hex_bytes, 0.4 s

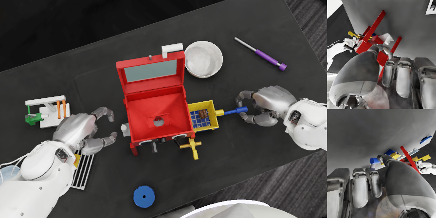R 232 923 297, -51 86 0, 10 6 -99, 13, tips -48 -84 195, -43 -102 194, -24 -75 100, -4 -78 94, 14 -85 84. L -140 850 224, 59 78 18, -26 -3 97, 30, tips -47 78 197, -46 116 197, -22 76 100, -2 78 94, 15 87 84. Camera 964, 0 95 31, 100 0 0

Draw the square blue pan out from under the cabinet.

9087E9761800800800FFF800800800800800800800800800800800800800800800800800800800800800AB0800800800800800800800800800800800800800800800
